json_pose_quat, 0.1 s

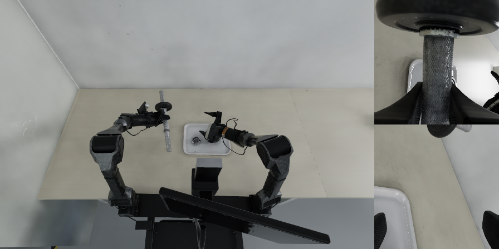R 387 -59 137, 62 68 -39, 69 -25 68, 99. L 405 145 147, 40 -74 -54, 3 -57 82, 24. Camera -160 38 1046, 51 0 -86, 0 -100 1
{"right": {"position": [0.387, -0.059, 0.137], "rotation": [0.000, -0.565, -0.614, -0.552], "gripper": 0.099}, "left": {"position": [0.405, 0.145, 0.147], "rotation": [0.449, 0.870, 0.108, 0.174], "gripper": 0.024}}

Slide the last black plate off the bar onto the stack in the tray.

{"right": {"position": [0.394, -0.029, 0.152], "rotation": [-0.036, -0.467, -0.668, -0.579], "gripper": 0.100}, "left": {"position": [0.394, 0.128, 0.140], "rotation": [0.465, 0.869, 0.082, 0.150], "gripper": 0.000}}
